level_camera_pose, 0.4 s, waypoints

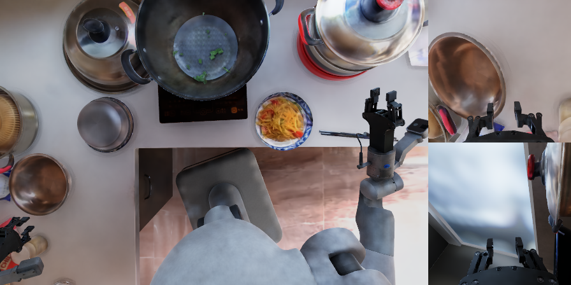R 353 515 97, -28 -45 85, -23 89 39, 33. L -605 659 -260, 0 90 43, 1 43 -90, 31. Camera 770, -4 100 -1, 100 4 0
R588629274472455585477589539033 L349665185500590543501543410031

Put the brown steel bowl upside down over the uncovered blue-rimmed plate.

R588629274472456585477589539032 L349680192500591543501543409030
